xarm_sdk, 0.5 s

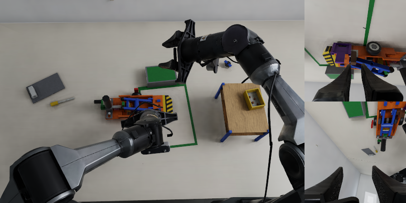R 401 -44 260, 32 66 -68, -95 20 -26, 54. L 293 6 82, 52 1 -86, -10 99 -5, 19. Camera 3 3 850, 41 -1 -91, -2 -100 0
right.set_servo_cartesian([400.8, -44.4, 260.5, -159.4, 43.2, -87.3])
right.set_gripper_position(458)
left.set_servo_cartesian([292.9, 5.8, 81.9, -176.9, 31.1, -172.8])
left.set_gripper_position(163)

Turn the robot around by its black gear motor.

right.set_servo_cartesian([400.7, -44.2, 260.4, -159.5, 43.2, -87.4])
right.set_gripper_position(457)
left.set_servo_cartesian([306.7, 25.4, 93.0, -165.7, 26.4, -146.4])
left.set_gripper_position(153)
